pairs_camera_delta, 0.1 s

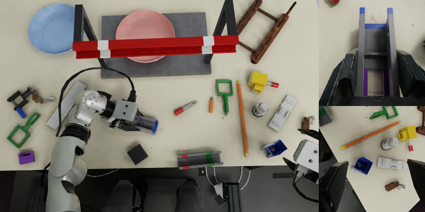R 315 93 647, -39 -29 88, 42 -90 -11, 70. L -62 49 824, 74 38 56, -27 92 -27, 38. Camera 830, 0 -28 -96

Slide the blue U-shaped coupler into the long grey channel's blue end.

R: position x=+4 y=+18 z=+1 rotation rx=-8.3 ry=+15.2 rz=-13.3 grip=+1 | L: position x=+0 y=+0 z=+0 rotation rx=+0.0 ry=+0.1 rz=+0.1 grip=-38
